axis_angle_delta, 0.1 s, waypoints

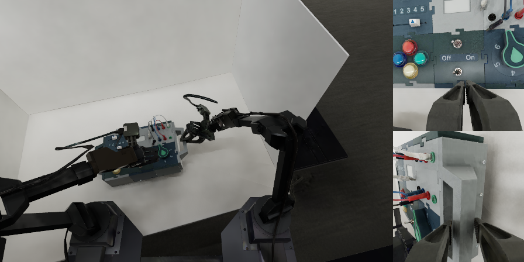R 326 -15 114, 0 75 -66, 15 -65 -74, 25. L 204 155 194, 40 10 -91, 11 -99 -6, 0. Camera -161 -38 957, 53 -2 -85, -4 -100 0

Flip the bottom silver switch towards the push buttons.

right position: -1.1 -1.1 -3.0; rotation: 0.30 0.95 0.02 2.7; gripper: 0.0
left position: 0.1 0.0 0.0; rotation: 0.61 0.60 0.51 0.2
